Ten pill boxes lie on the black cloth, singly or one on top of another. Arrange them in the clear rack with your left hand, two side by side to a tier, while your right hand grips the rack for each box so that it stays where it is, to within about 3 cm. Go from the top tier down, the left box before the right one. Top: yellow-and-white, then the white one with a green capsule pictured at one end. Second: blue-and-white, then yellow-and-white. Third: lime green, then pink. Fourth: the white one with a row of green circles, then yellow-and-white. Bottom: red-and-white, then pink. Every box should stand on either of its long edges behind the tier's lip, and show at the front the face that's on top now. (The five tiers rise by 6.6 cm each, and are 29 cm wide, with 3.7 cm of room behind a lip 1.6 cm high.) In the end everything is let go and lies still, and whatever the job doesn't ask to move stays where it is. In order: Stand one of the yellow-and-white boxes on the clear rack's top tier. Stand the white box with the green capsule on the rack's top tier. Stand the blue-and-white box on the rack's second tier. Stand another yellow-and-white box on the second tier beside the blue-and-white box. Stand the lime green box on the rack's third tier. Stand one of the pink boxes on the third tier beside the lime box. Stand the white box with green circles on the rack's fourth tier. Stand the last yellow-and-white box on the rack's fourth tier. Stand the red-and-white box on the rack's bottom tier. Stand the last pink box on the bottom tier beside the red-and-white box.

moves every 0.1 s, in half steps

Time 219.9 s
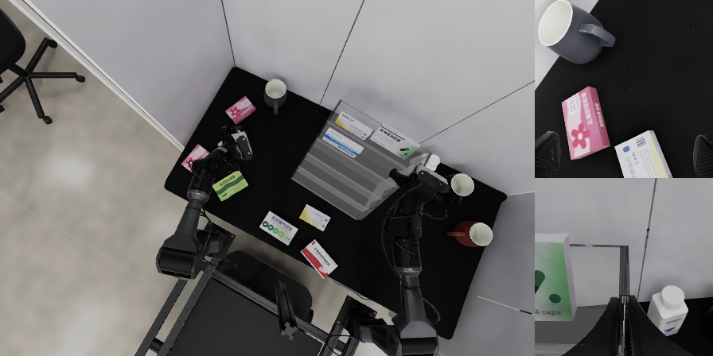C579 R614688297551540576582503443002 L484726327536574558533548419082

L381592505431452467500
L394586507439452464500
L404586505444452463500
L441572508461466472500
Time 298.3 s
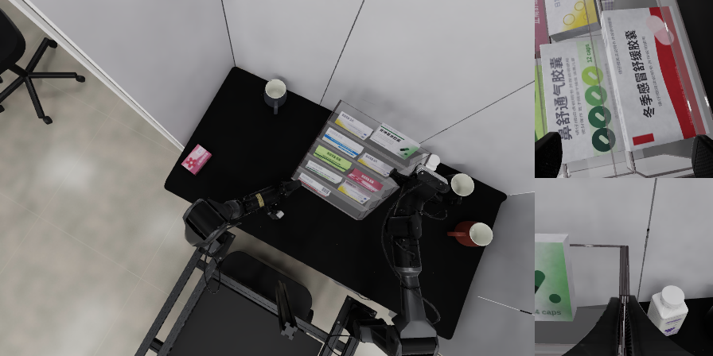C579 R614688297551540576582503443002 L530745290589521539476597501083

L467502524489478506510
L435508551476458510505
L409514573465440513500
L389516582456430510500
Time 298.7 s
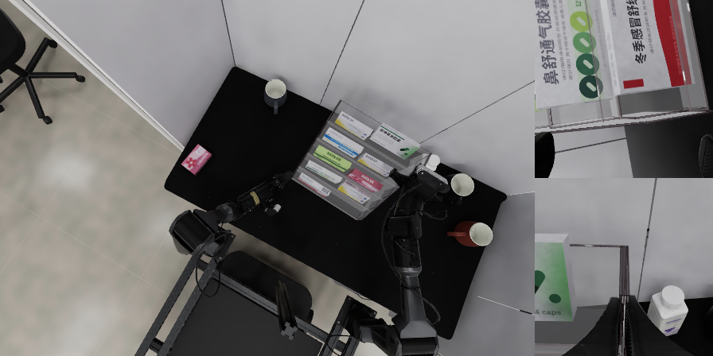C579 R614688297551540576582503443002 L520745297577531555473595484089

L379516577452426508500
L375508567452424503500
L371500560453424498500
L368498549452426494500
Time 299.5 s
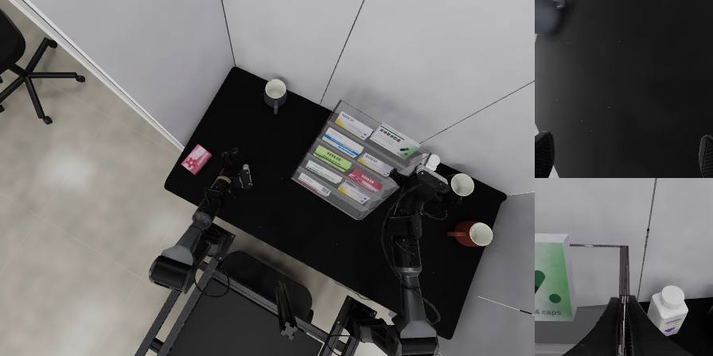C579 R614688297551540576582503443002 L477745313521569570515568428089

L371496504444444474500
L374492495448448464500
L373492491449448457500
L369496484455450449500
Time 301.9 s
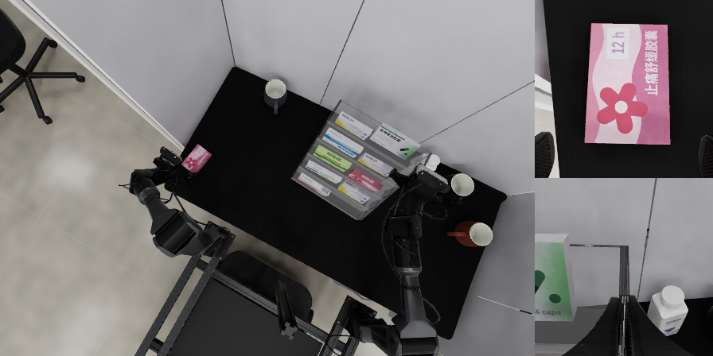C579 R614688297551540576582503443002 L429748310529587540581500441090

L501500504
L501498504
hold
hold
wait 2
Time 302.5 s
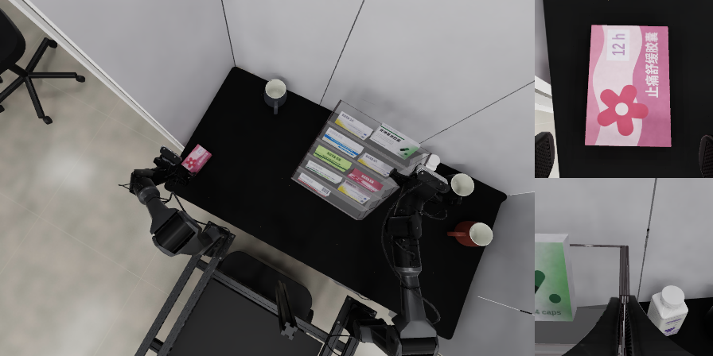C579 R614688297551540576582503443002 L429748310529587540581500441090

hold
hold
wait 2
L508522506
L515546513
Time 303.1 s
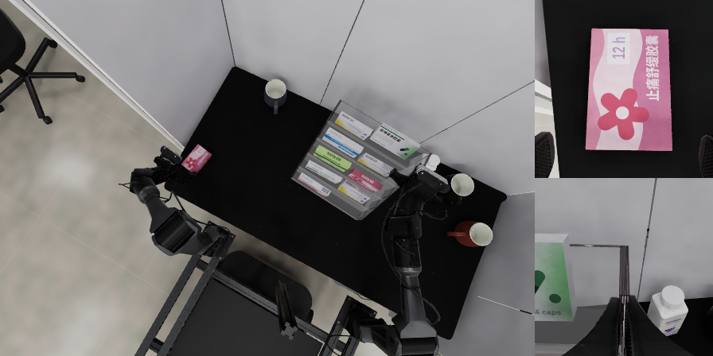C579 R614688297551540576582503443002 L430749311531586540580500440090

L515560516
L511564514
L507552510
L506542506
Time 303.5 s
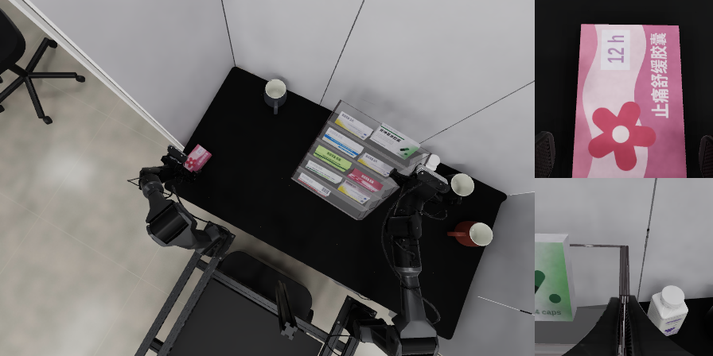C579 R614688297551540576582503443002 L432758314531586541580500440090

L503526500501498501466
L500516497499500501466
L500510494499500501480
L500508494499500501494
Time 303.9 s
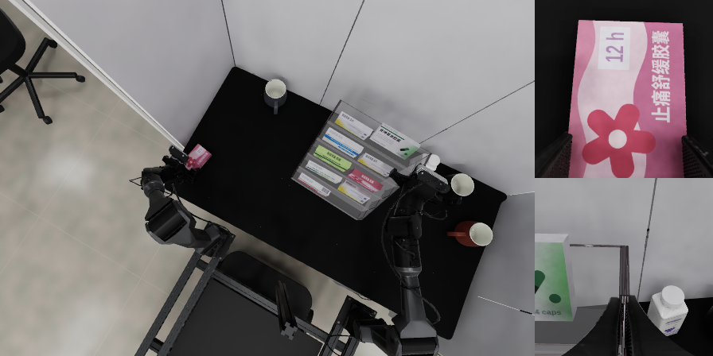C579 R614688297551540576582503443002 L432759315531586541580500440062

L499508493499500501494
L500510494499498501494
L500506494499498501484
L499502493
L501490493
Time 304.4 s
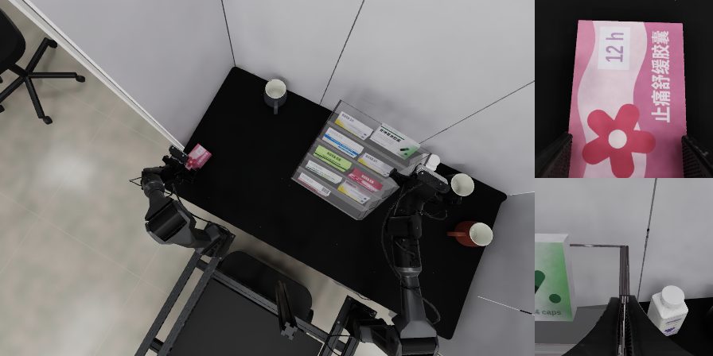C579 R614688297551540576582503443002 L432759315530586542580500440062

L504480493499500501490
L531462486500508508490
L557448480504514516490
L598448471513526524490
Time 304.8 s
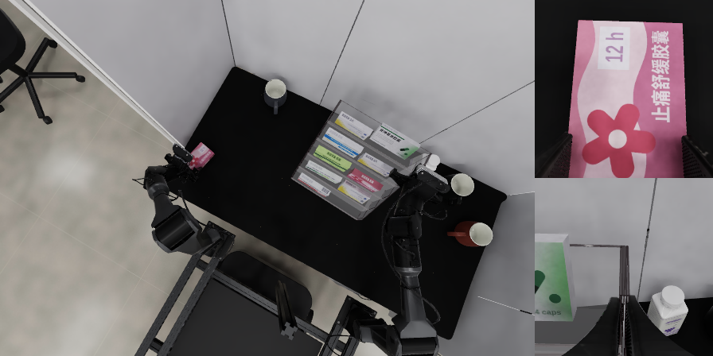C579 R614688297551540576582503443002 L439753314528586542577506436062

L627458461518534527490
L640468460530542530490
L640470465538546530490
L637468471547552524490
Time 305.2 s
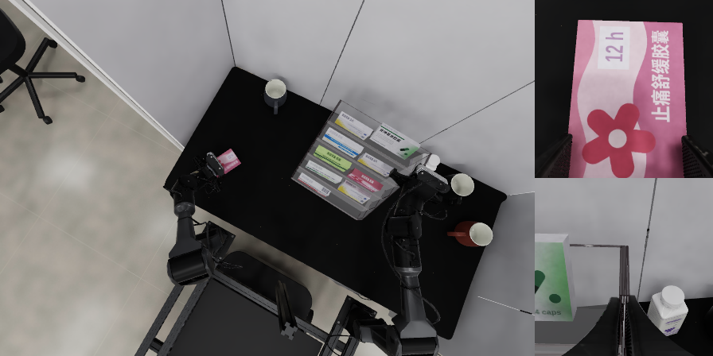C579 R614688297551540576582503443002 L464747307529583548554527421062

L637462474551552517490
L637456474549554510490
L637450474548554506490
L634448468545552500490
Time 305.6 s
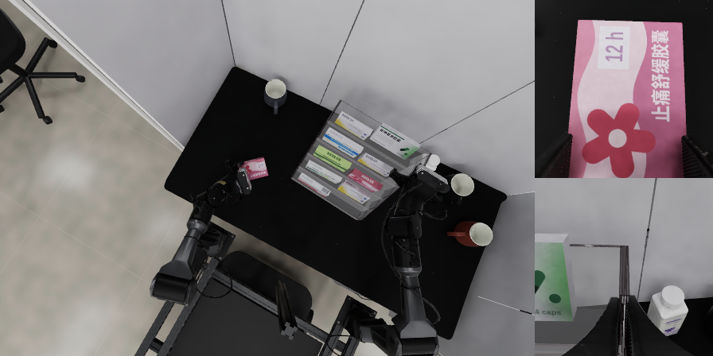C579 R614688297551540576582503443002 L489740301544571556522552417062

L633448464541552496490
L632450457537550495490
L632452451537550495490
L637454448541548496490
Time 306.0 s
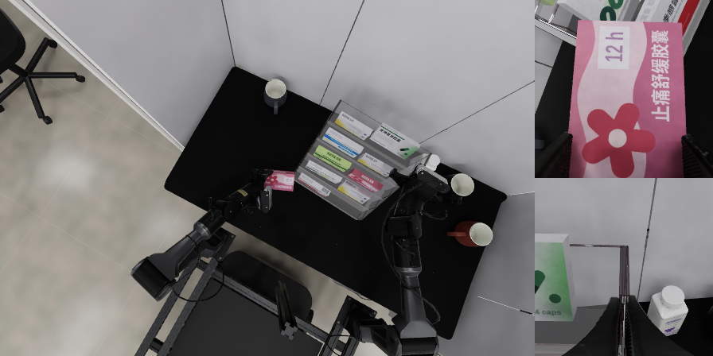C579 R614688297551540576582503443002 L512733291564558550497567426062

L643456448547548496490
L650462447557544495490
L657464446565544492490
L663468446575542488490
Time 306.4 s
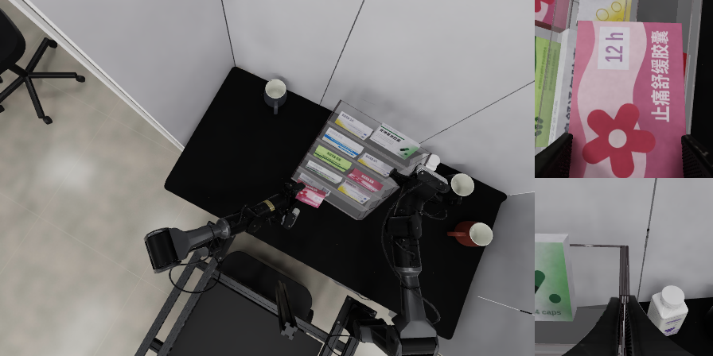C579 R614688297551540576582503443002 L537732280577546544477584451062

L666470446579538483490
L659490458582530483490
L650504472581522485490
L615512493565512489490
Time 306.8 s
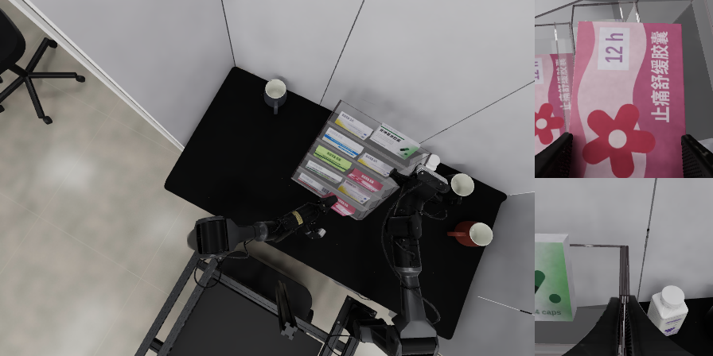C579 R614688297551540576582503443002 L562738274586526544474596494062

L582512509550504490490
L549506516531500492490
L530500516521500493490
L516488510513500493490
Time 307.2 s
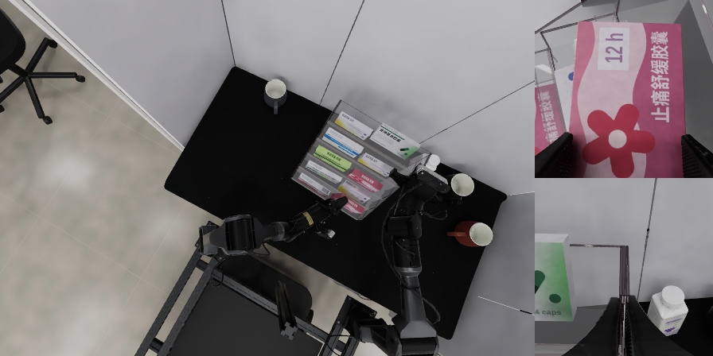C579 R614688297551540576582503443002 L570743276586520547473596509062

L508480509509502492490
L506478506506502492490
L503478506506500492490
L503478506506500492490
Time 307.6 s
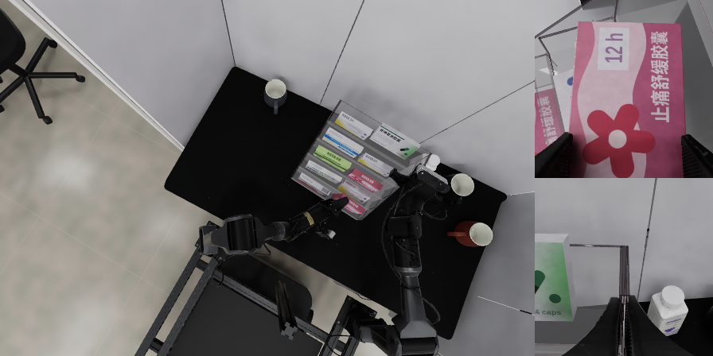C579 R614688297551540576582503443002 L571743276586519547474596510062

L501478507506500492490
L503478508504500493490
L501478507504500493490
L503478506504500493490
L503478506504500493490
L503478506504500493490
L501480507504500493490
L501480507504500493490
L501480504504500493490
L501480504504500493490
L501482504504500493490
L501482504504500493490
L501482504504500493490
L501484504503500494490
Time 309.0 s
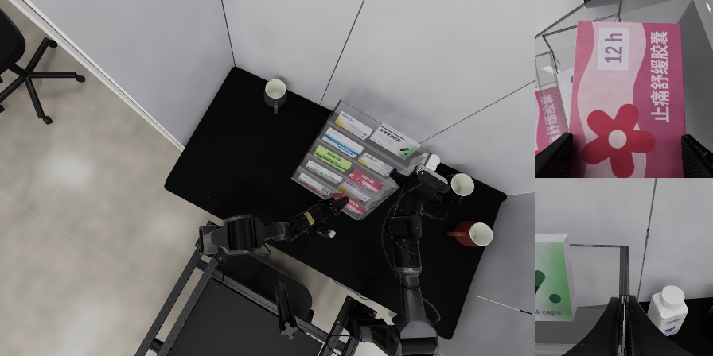C579 R614688297551540576582503443002 L571743276586518547474596511062

L501484504503500494490
L501484504503500494490
L501484504503500494490
L501484504503500494490
L501484504503500494490
L503484503503500494490
L501488501
L500492500
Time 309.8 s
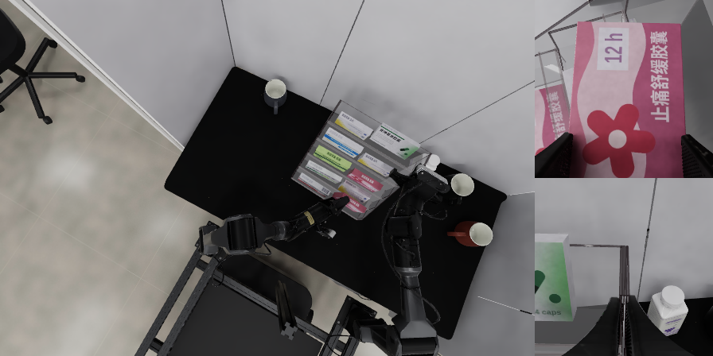C579 R614688297551540576582503443002 L571742277587516547476596512062

L500494500
L500494500
L500496500
L504500496501502499505
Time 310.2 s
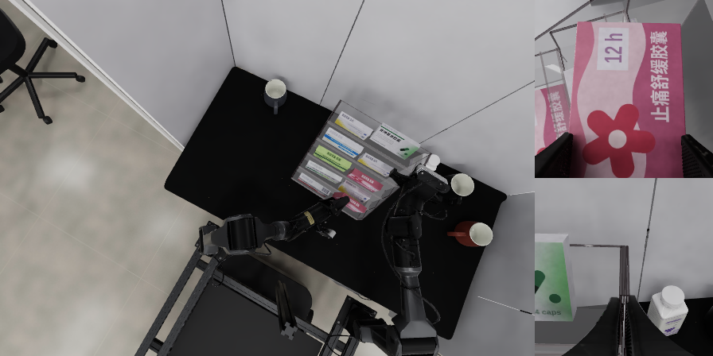C579 R614688297551540576582503443002 L571741277587516547476596512062

L507504493
L507518496
L506532500497500500500
L503540497490500504500
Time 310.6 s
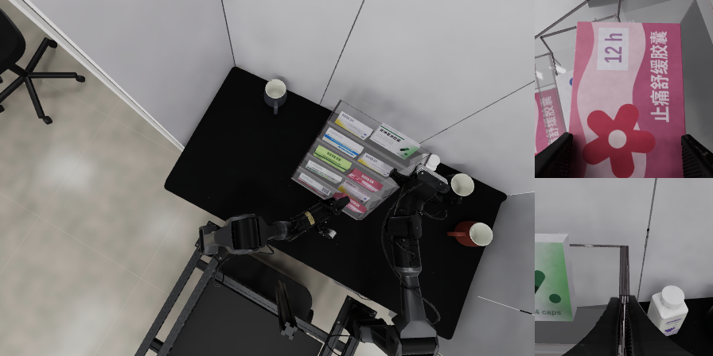C579 R614688297551540576582503443002 L572744277587516547476596512062

L499540496487500507500
L499532496487502507500
L499530496490502507500
L500518494494502506517
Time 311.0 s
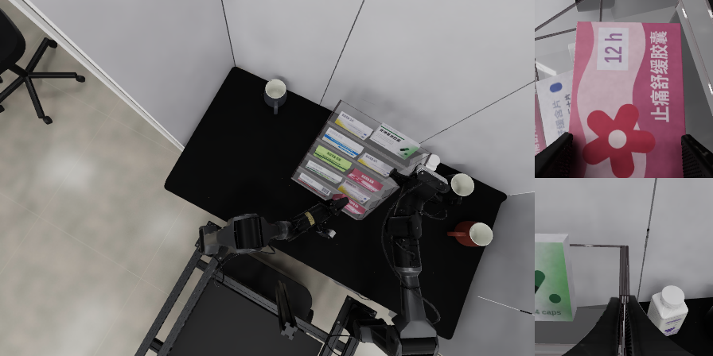C579 R614688297551540576582503443002 L572747276587519546475596508065

L500508497496500504517
L492502491496500504510
L482502487
L472498486
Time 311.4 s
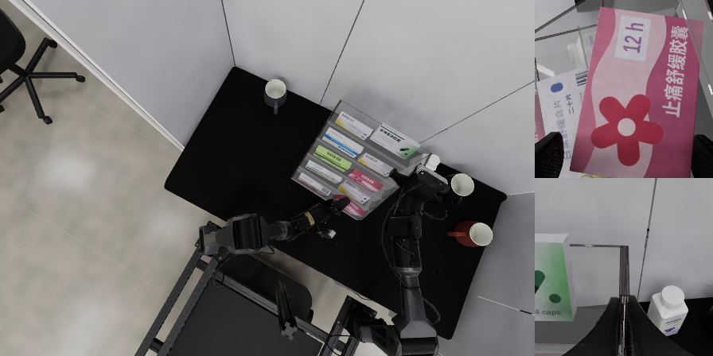C579 R614688297551540576582503443002 L572747275587520546474596507078

L466498483500498503500
L460496480
L455494477
L448492473
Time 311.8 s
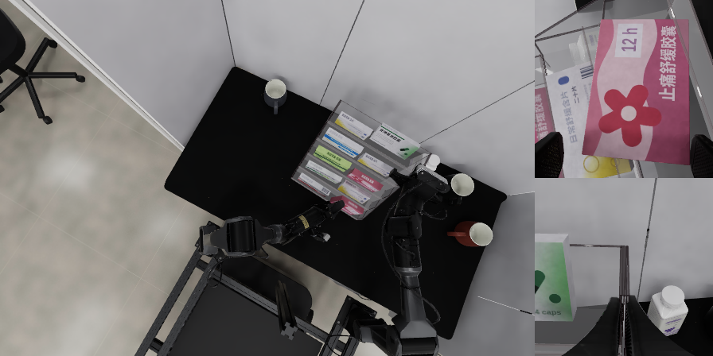C579 R614688297551540576582503443002 L566746272586520546474596507078

L444492471
L458496480
L476500490
L487502496
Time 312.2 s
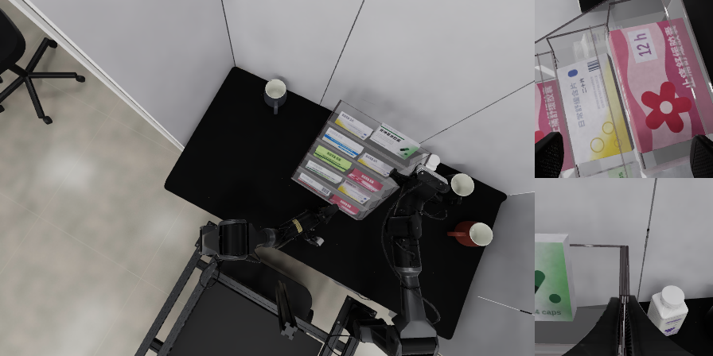C579 R614688297551540576582503443002 L561744270586520546474596507078

L490504496
L490504496
L490504496
L489504497
L489504497
L493504499
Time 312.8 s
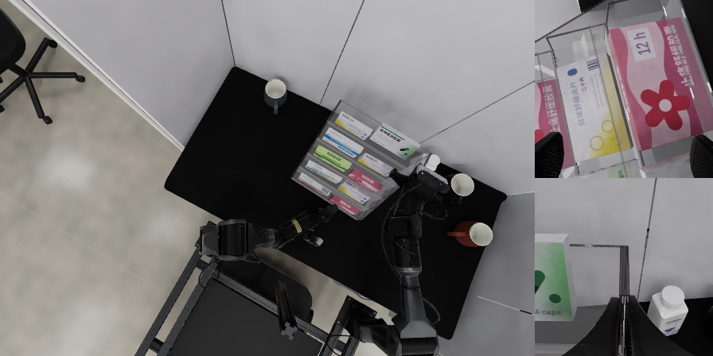C579 R614688297551540576582503443002 L561744270586520546474596507078

L496504499
L494504497
L494504497
L496504499
L496504499
L496504499
L496504499
L496504499
L496504499
L496504499
L496504499
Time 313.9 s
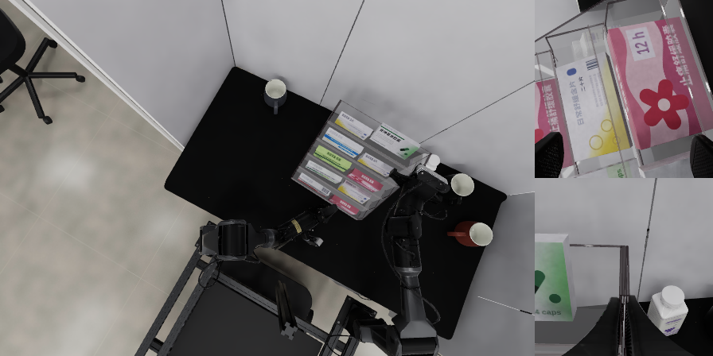C579 R614688297551540576582503443002 L560745269586521546473596507078

hold
hold
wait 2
R500500500500500500518
R500500500500500500518
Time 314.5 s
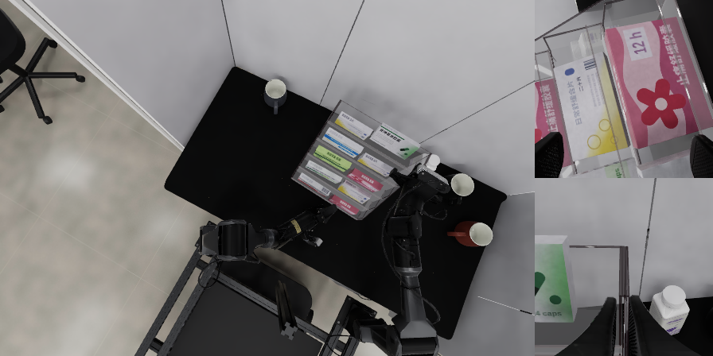C579 R614688297551540576581505442013 L560745269586521546473596507078

R500500497500500497512
R500502497497498494500
R500504497496498493500
R500504497496498493500
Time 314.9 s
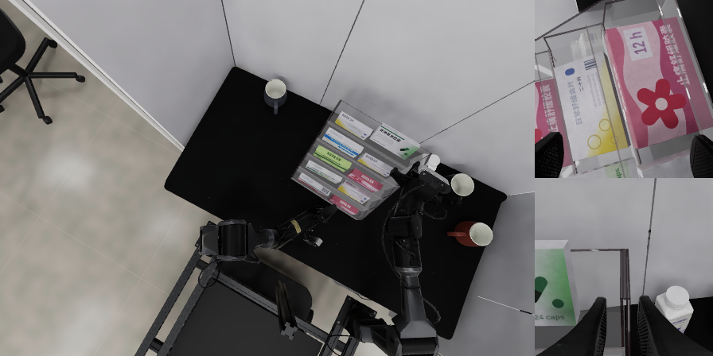C579 R614688297551540576581507442019 L560745269586521546473596507078

R500504497494498494500
R496500487493498493500 L494490497499502501500
R489496477493498493500 L489480494
R478488463494498494506 L480464489497504500500
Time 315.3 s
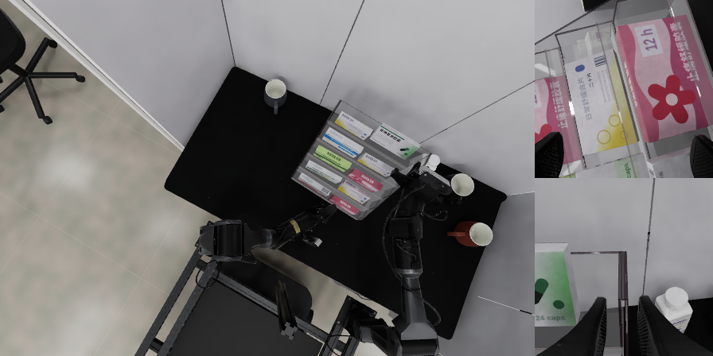C579 R613686296551539577581508442021 L559741269587520546475596507078

R469484449493500493506 L475456483496504499500
R466484443492500494518 L472454483496506496500
R472486443492500494515 L475460483496506496500
R479490450492500491507 L479470487496506499500
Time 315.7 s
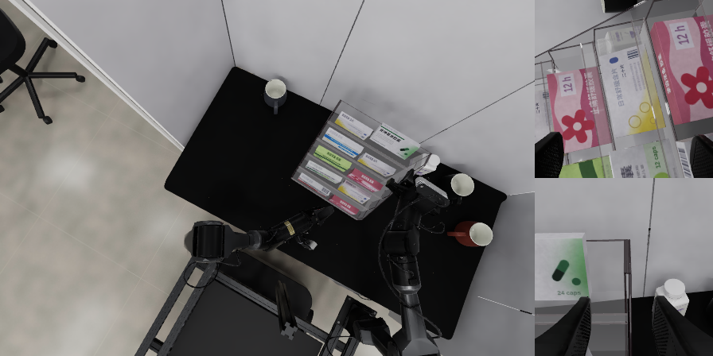C579 R608681288550539577582508443039 L554732267588516544479598506078

R485496462492500491500 L486480489497506500500
R487500467492502491521 L490488490
R489500472492502491521 L494492491499504501500
R492502475492502491510 L496496493
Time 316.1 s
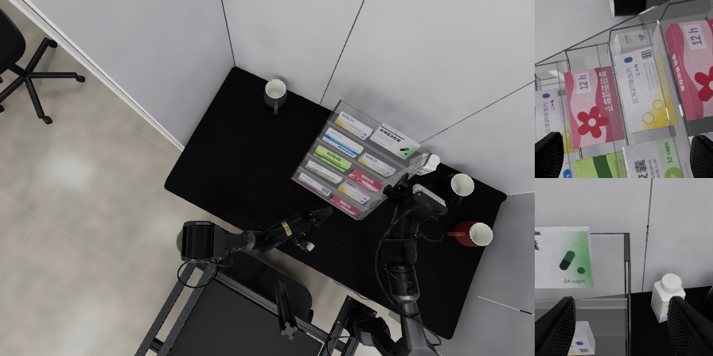C579 R605679284550539577582508443059 L553729266589515542481598505078

R493502476493500493500 L494498494499504501500
R494502477493500493500 L496498493
R494502477493500493500 L496498493499506501500
R494502477490502493500 L497498494
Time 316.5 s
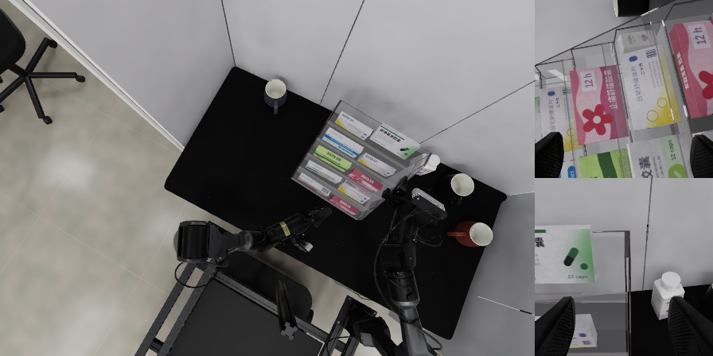C579 R603678282550539577582508443059 L551727265590515541482598505078

R497504480490502493500 L497500494
R500506486492500491500 L501502496
R501504490493500493500 L503504497
R501504490493500493500 L501506499
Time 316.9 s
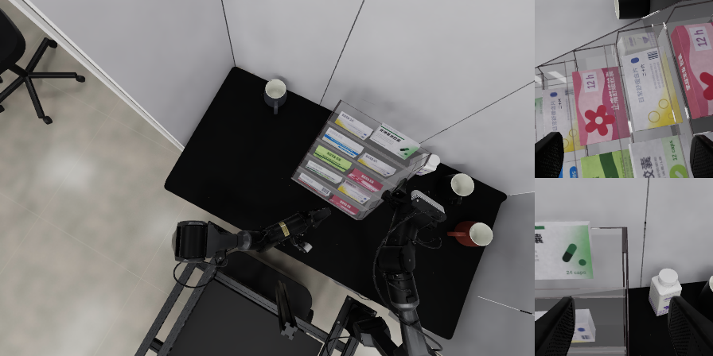C579 R603678281551539577581508442059 L551727265590515541482598504078

R500506492493500493500 L501504499
R500506492493500493500 L501504499
R501506493493500493500 L501506499
R503506492493500493500 L501506499
R503506492493500493500 L501506499
R501506493493500493500 L503506497
R501506493493500493500 L503506497
R501506493493500493500 L501506499
R501506493493500493500 L501504499
R503506492493500493500 L503506497
R501504493496500493500 L504506499
R501502496497498494500 L503506500
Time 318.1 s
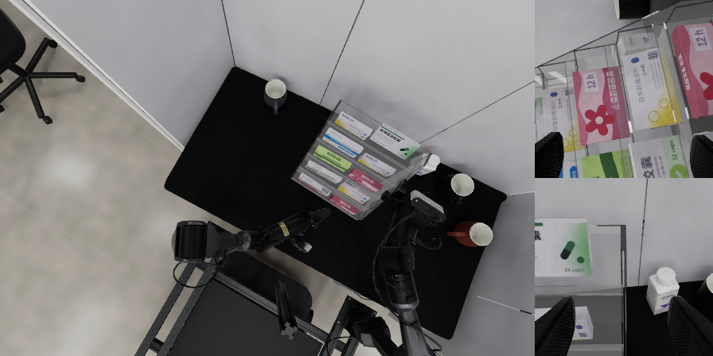C579 R603678280551540576581506442059 L551727265590515541482598504078

R501504496496500496500 L503506497
R500504497 L503506497
R500504497 L503506500
L504506499
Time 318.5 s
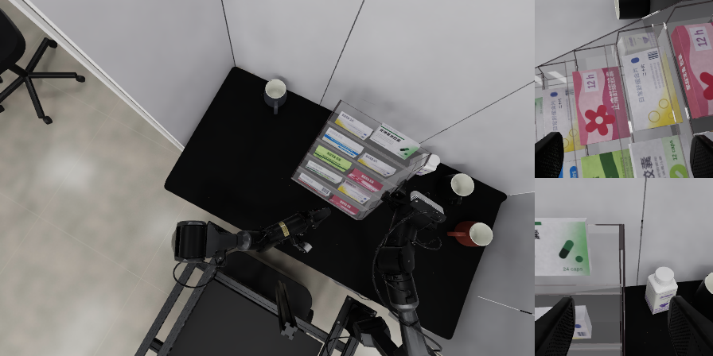C579 R603678280552540576581506442059 L551727265590515541482598504078

L503506497
L503506497
L503506500
L503506500
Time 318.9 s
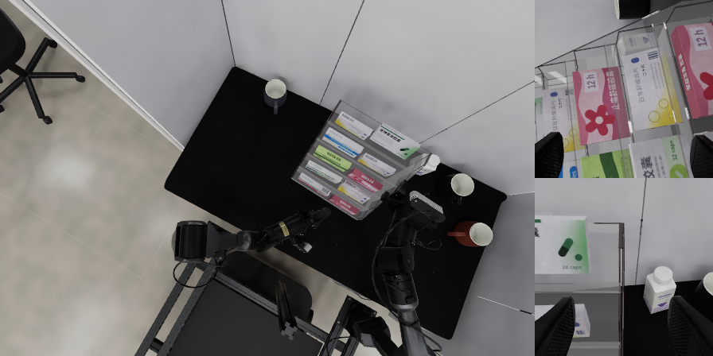C579 R603679279552540575581504442059 L551727265590515541482598504078

L503506497
L503506497
L504506499
L503506500
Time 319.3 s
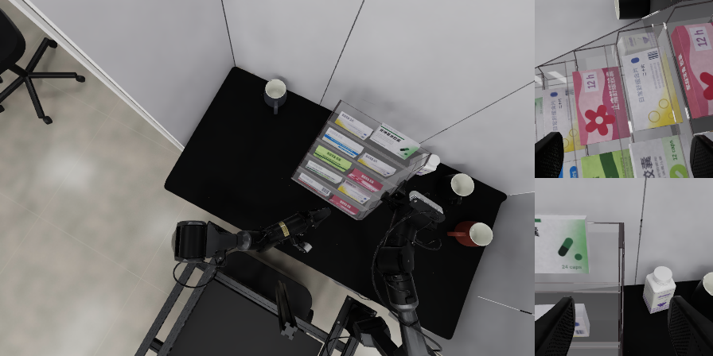C579 R603679279552540575581504442059 L551727265590515541482598504078

L501506499
L503506497
L504506499
L503506500
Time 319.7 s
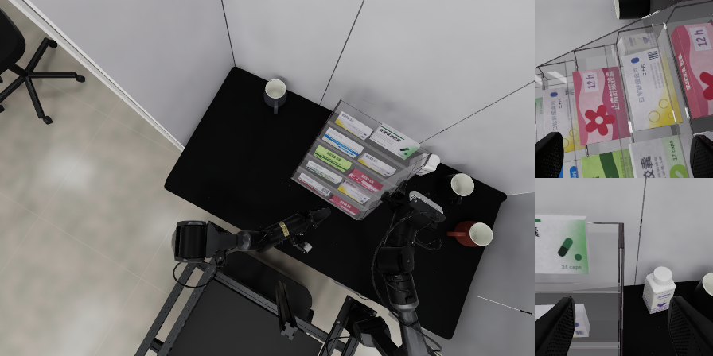C579 R603679279552540575581504442059 L551727265590515541482598504078

L503504497
L503506497
L503506500
L503506497
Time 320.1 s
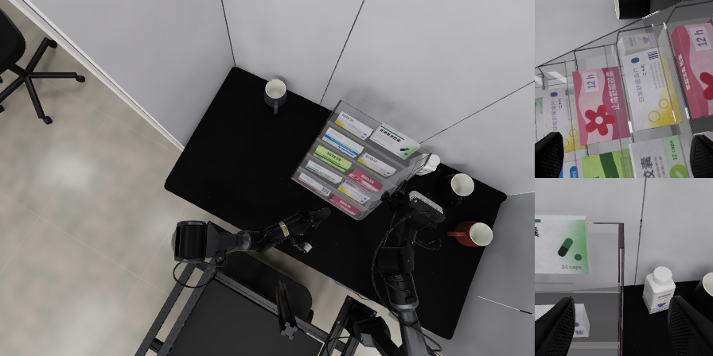C579 R603679279552540575581504442059 L551727265590515541482598504078

done
